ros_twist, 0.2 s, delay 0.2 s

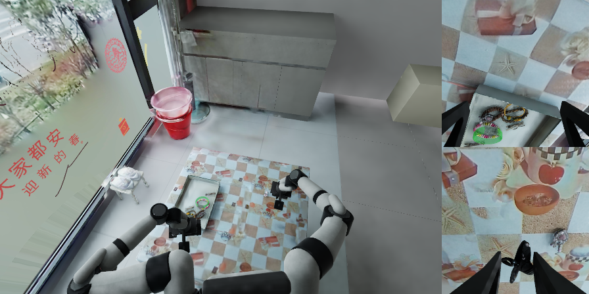R 497 -287 66, 14 -3 -99, 38 92 3, 32. L 309 196 148, 2 4 -100, -2 100 4, 89. Camera -87 42 1148, 67 -3 -74, -9 -100 -3

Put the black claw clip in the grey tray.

right_twist: {linear: {x: 0.012, y: 0.135, z: 0.007}, angular: {x: 0.07, y: 0.02, z: -0.27}}
right_gripper: {position: 0.000}
left_twist: {linear: {x: 0.000, y: 0.000, z: 0.000}, angular: {x: 0.00, y: 0.00, z: 0.00}}
left_gripper: {position: 0.089}
